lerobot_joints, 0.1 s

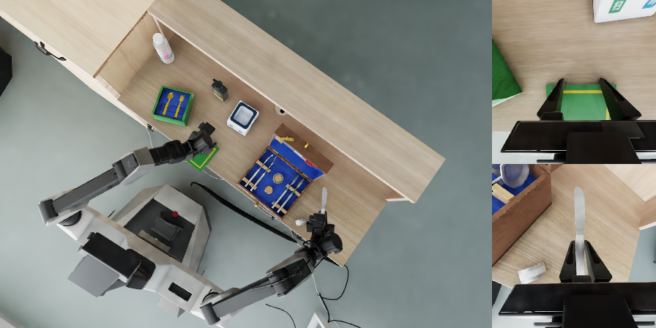R joints -29 141 -72 -33 34 -46, 488 -514 66, 79 16 -59, 39 -87 29, 15. L joints -33 165 -132 20 19 -18, 518 34 13, 56 -6 -83, -13 -99 -2, 61. Camera 355 -239 1499, 10 6 -99, 51 -86 0
{"right_j1.pos": -29.3, "right_j2.pos": 140.7, "right_j3.pos": -71.9, "right_j4.pos": -33.1, "right_j5.pos": 34.4, "right_j6.pos": -45.7, "right_grip.pos": 14, "left_j1.pos": -33.0, "left_j2.pos": 165.0, "left_j3.pos": -132.4, "left_j4.pos": 19.6, "left_j5.pos": 18.5, "left_j6.pos": -18.2, "left_grip.pos": 58}

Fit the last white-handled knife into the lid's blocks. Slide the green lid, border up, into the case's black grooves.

{"right_j1.pos": -32.6, "right_j2.pos": 136.8, "right_j3.pos": -64.5, "right_j4.pos": -47.5, "right_j5.pos": 45.7, "right_j6.pos": -61.6, "right_grip.pos": 0, "left_j1.pos": -33.1, "left_j2.pos": 165.1, "left_j3.pos": -133.2, "left_j4.pos": 22.8, "left_j5.pos": 17.5, "left_j6.pos": -18.5, "left_grip.pos": 59}
